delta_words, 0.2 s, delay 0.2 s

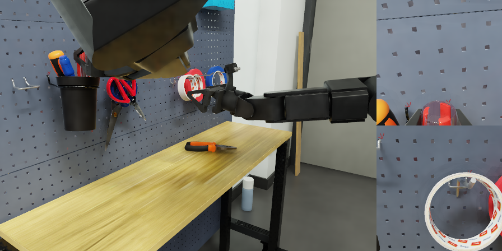R 36 152 892, -81 -15 56, 57 -1 82, 96. L -213 34 630, -82 -2 58, 57 8 81, 25. Camera 348, 0 28 96, 100 0 0

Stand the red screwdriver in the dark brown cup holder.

R right 21 down 20 away 5 tipnear 3 ccw 3 tipright 6 open 1 L right 2 down 1 tipaway 0 open 15
